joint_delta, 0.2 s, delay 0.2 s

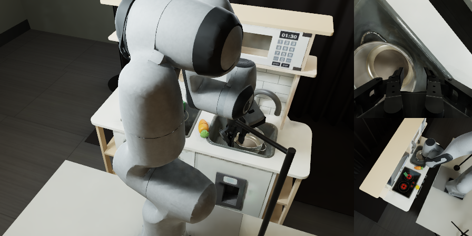R joints -17 -5 2 -157 -5 156 77, 399 -109 57, 6 -6 -100, -74 66 -9, 34. Camera -378 -174 822, 71 26 -66, 35 -94 0

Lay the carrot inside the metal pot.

R499502501502507496491501
